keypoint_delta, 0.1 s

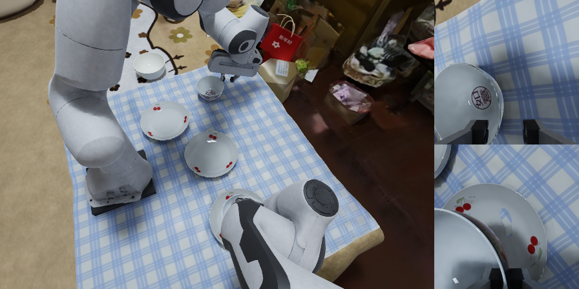R 121 673 148, -22 97 7, 93 23 -29, 5. L 44 690 717, -32 94 -8, 92 33 20, 30. Camera 774, 0 86 51, 100 0 0

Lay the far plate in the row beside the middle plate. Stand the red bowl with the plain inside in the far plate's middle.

R500505506505502498495499501 L495496501493498501502500504
